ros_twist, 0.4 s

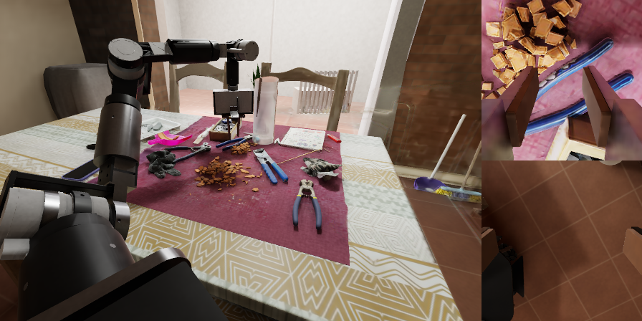R 333 -530 157, 29 4 -96, 1 -100 -4, 74. L 620 695 68, 0 0 -100, -84 54 0, 27. Base. Head 50 28. Camera 105 38 387, 57 68 -46, 77 -64 0

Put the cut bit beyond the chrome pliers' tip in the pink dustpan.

right_twist: {linear: {x: 0.000, y: 0.000, z: 0.000}, angular: {x: 0.00, y: 0.00, z: 0.00}}
right_gripper: {position: 0.074}
left_twist: {linear: {x: 0.029, y: -0.034, z: 0.002}, angular: {x: 0.01, y: 0.00, z: -0.15}}
left_gripper: {position: 0.028}
cmd_vel: {linear: {x: 0.000, y: 0.000}, angular: {z: 0.000}}
head: {pan: 0.00, tilt: 0.00}
